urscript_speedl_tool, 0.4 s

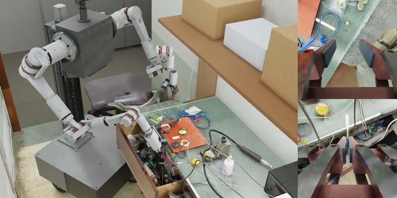R 97 1210 1238, 51 85 -13, -9 -10 -99, 5. L 125 1199 1771, 1 100 0, -77 0 64, 48. Camera 1292, 0 56 83, 100 0 0

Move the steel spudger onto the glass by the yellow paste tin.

speedl(in_tool([0.075, -0.021, 0.119, 0.02, 0.01, 0.01]), a=5) # right
rq_move(255) # right
speedl(in_tool([0.000, 0.000, 0.000, 0.00, 0.00, 0.00]), a=5) # left
rq_move(96) # left
